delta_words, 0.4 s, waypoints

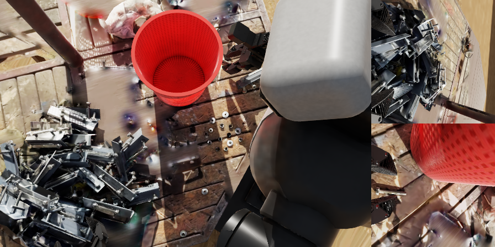R 139 1116 420, -48 86 16, 33 1 94, 37. L -304 963 -105, -51 58 63, 77 -2 63, 92. Camera 1162, 0 98 18, 100 0 0

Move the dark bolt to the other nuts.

R right 3 down 16 away 12 tipaway 1 cw 2 open 1
